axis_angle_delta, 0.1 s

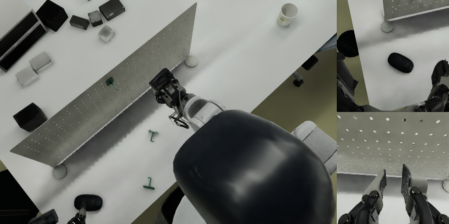R 462 -151 257, 92 6 -40, 7 -100 2, 23. L 350 341 216, 77 -23 -60, -27 -96 2, 120. Camera 140 91 1248, 21 -20 -96, -68 -73 0

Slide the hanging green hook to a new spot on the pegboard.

right position: 0.0 3.5 1.5; rotation: 0.14 -0.95 -0.29 3.7; gripper: 2.2
